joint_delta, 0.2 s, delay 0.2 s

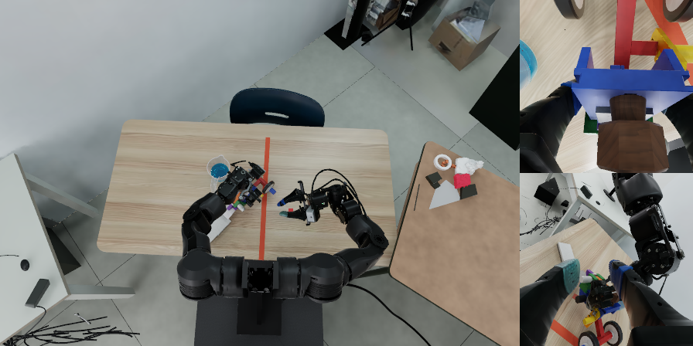R joints 40 50 -65 71 -24 22 82, 227 -66 253, -23 97 -8, 71 23 67, 27. L joints -50 -11 67 51 -48 -5 70, 338 65 83, 6 -3 -100, -68 -73 -2, 60. Camera -41 -6 1324, 35 1 -94, 2 -100 -1

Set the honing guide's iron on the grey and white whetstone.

R500500500500500500500499 L509504503488506501484489
